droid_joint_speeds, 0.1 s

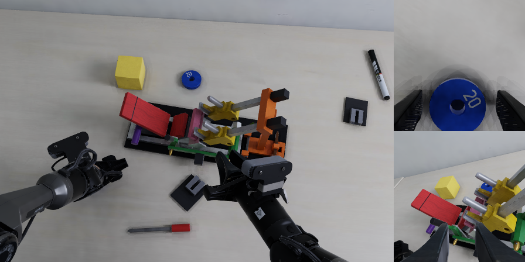R joints 54 80 -29 39 -31 -1, 282 -44 197, 79 51 -33, 36 -83 -42, 24. L joints -23 97 -34 37 25 -86, 275 248 21, 30 17 -94, 51 -86 1, 69. Camera -1 -14 951, 40 4 -91, 10 -99 0

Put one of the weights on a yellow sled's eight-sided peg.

[0.00, 0.00, 0.00, 0.00, 0.00, 0.00, 0.75, 0.00, -0.02, 0.00, -0.01, 0.00, 0.01, 0.30]
